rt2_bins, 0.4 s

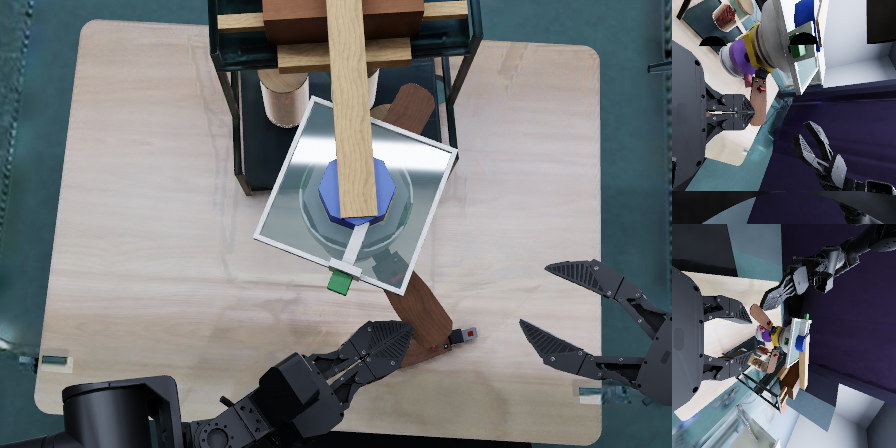R 275 -154 349, 43 78 -46, 90 -37 21, 56. L 235 -12 276, 54 -71 -45, -79 -61 0, 0. Camera 167 53 1206, 20 1 -98, 6 -100 0

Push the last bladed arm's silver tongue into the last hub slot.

0 128 128 128 128 128 128 122 114 146 101 130 129 117 198
